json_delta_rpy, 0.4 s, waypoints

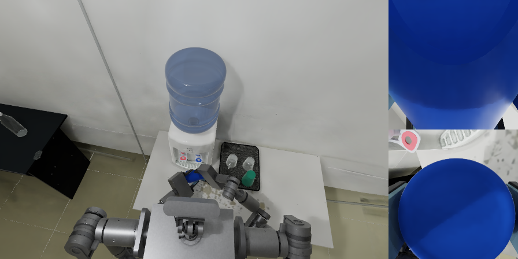R 369 -23 206, 36 58 -73, -39 -61 -69, 59. L 368 15 174, 74 -61 -28, 63 49 60, 70. Camera -104 -18 1386, 55 3 -83, 7 -100 0

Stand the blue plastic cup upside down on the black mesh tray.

{"right": {"position": {"x": 0.4, "y": 0.0, "z": -0.1}, "rotation": {"roll": -0.2, "pitch": -0.1, "yaw": 0.3}, "grip": 0.63}, "left": {"position": {"x": -0.4, "y": -0.5, "z": -0.4}, "rotation": {"roll": 0.0, "pitch": -0.4, "yaw": -0.4}, "grip": 1.00}}
